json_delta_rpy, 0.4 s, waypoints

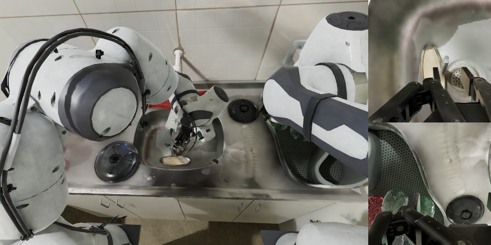R 352 -249 381, 9 -2 -100, 25 97 0, 88. L 411 101 125, -7 51 -86, 98 -12 -15, 34. Camera 2 -1 914, 55 8 -83, 4 -100 -7

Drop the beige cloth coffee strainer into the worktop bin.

{"right": {"position": {"x": -0.1, "y": 0.0, "z": 0.0}}, "left": {"position": {"x": 0.1, "y": -4.6, "z": -5.2}, "rotation": {"roll": 0.4, "pitch": 0.5, "yaw": -1.9}, "grip": 0.39}}
